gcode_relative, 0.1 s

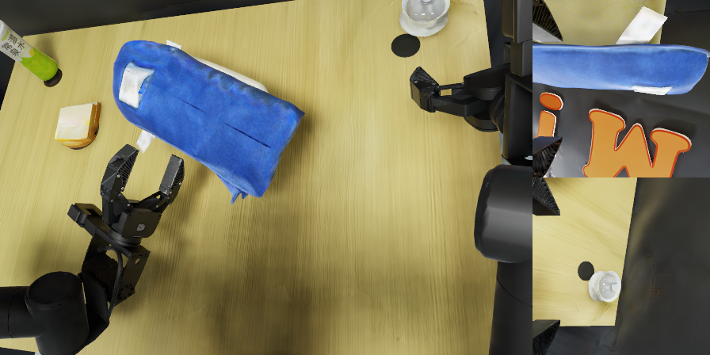R 476 -331 214, 77 21 -60, 25 -97 -2, 108. L 365 126 199, 88 -39 27, -20 20 96, 101. Camera 147 -209 712, 29 26 -92, 8 -96 -25

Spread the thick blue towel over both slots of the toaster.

T2 G91 G1 X-10.3 Y4.9 Z3.6 A0.0 B0.0 C0.0 S108.0
